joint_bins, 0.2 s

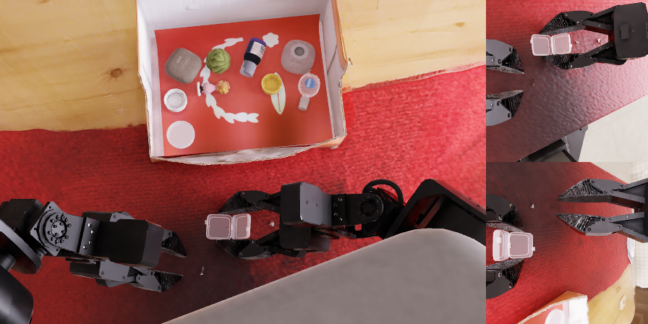R joints -1 -31 41 -99 2 12 40, 287 35 10, 12 80 -59, 99 -14 0, 37. L joints 2 50 -35 -118 -15 20 -65, 236 105 42, -15 -55 -82, -97 26 1, 23. Camera 152 21 907, 25 -3 -97, -11 -99 0

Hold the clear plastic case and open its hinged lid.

127 128 128 128 128 128 129 137 128 128 128 128 128 128 128 66
